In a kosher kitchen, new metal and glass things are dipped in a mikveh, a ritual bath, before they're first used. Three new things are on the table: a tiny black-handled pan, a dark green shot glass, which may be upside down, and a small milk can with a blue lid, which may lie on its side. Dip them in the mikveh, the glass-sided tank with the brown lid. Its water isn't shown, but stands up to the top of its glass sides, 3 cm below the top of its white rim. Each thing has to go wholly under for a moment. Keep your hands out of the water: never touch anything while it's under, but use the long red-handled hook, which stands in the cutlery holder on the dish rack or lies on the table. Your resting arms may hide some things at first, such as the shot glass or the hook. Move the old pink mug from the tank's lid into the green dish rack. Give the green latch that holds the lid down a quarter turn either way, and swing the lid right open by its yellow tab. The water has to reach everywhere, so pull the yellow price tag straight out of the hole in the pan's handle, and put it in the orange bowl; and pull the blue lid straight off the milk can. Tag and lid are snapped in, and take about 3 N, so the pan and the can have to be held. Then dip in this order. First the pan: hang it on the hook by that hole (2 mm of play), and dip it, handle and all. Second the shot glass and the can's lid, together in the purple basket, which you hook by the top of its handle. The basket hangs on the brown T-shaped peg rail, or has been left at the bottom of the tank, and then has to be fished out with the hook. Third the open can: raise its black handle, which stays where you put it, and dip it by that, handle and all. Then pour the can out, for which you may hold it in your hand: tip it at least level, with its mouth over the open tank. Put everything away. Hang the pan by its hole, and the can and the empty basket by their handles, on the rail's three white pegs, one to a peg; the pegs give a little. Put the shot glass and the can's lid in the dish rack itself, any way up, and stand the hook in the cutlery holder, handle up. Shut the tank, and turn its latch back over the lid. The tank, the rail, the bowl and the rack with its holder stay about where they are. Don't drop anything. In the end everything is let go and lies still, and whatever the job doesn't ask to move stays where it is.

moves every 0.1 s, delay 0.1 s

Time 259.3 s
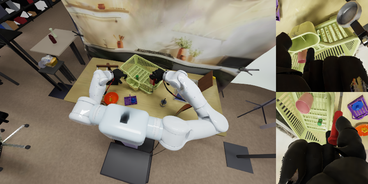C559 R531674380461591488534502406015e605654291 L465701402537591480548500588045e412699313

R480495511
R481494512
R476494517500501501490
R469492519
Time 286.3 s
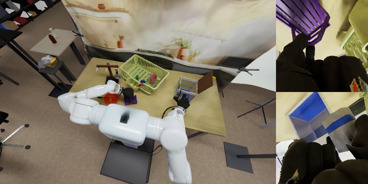C559 R593710362475534591403499474053e559686232 L483732370504597474599500513007e380669332

R520473503
R524468504
R524470509502502498490
R526472514501503499490
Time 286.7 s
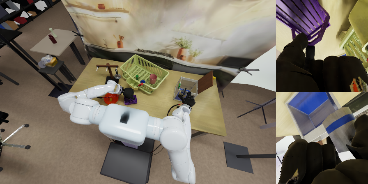C559 R600702363475534591403498474053e564685233 L483732370504597474599500513007e380669332

R520477513
R519481518502503499490
R520486525501504499490e511512531
R518486527501503499490
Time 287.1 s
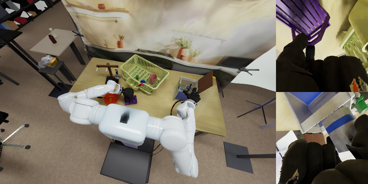C559 R608695369479534592402499479053e570687241 L483732370504597474599500513007e380669332

R516489530501504500490
R515492533501505499490
R513493534501505499490
R508494522
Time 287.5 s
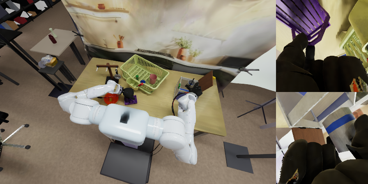C559 R616693382487534593401499486053e574691257 L483732370504597474599500513007e380669332

R508495518498502495490e502504523
R511497518494503491490e505502526
R506496514496502495490
R504495508496500494490
